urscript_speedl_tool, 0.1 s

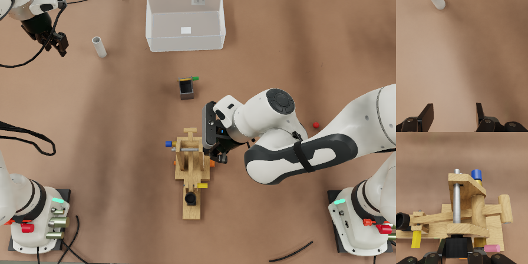R 23 949 382, -47 88 5, -1 -6 100, 28. L -458 824 669, 1 100 0, 91 -1 -41, 54. Camera 1154, -1 91 42, 100 1 0

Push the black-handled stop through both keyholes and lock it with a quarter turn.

speedl(in_tool([-0.008, -0.004, -0.003, -0.59, -0.02, -0.33]), a=5) # right
rq_move(255) # right
speedl(in_tool([0.000, 0.000, 0.000, 0.00, 0.00, 0.00]), a=5) # left
rq_move(99) # left
